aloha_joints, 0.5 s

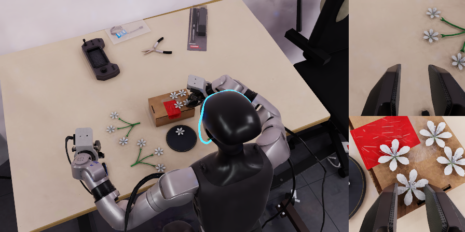R joints -60 -39 30 9 23 54 46, 364 -53 67, 33 61 -72, 87 -49 -2, 25. L joints -13 53 30 -2 -20 50 -49, 308 315 94, 77 -26 -58, -31 -95 1, 27. Camera -301 267 1070, 52 -20 -83, -36 -93 0
[-0.223, 0.921, 0.518, -0.037, -0.352, 0.878, -0.854, 0.33, -1.043, -0.676, 0.525, 0.162, 0.408, 0.948, 0.800, 0.30]

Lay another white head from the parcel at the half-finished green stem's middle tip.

[-0.223, 0.921, 0.518, -0.037, -0.352, 0.878, -0.854, 0.33, -1.023, -0.742, 0.478, 0.048, 0.447, 1.029, 0.814, 0.16]
